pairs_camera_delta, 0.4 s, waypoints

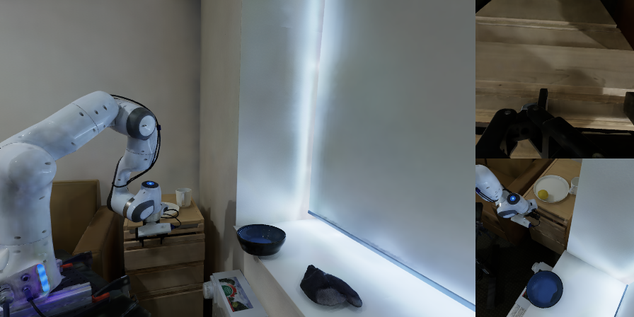R -408 408 1313, -13 88 46, -95 3 -32, 79. Camera 715, 1 -99 -14

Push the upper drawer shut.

position x=-6 y=+0 z=+30 rotation rx=-0.4 ry=+1.4 rz=+0.1 grip=-1
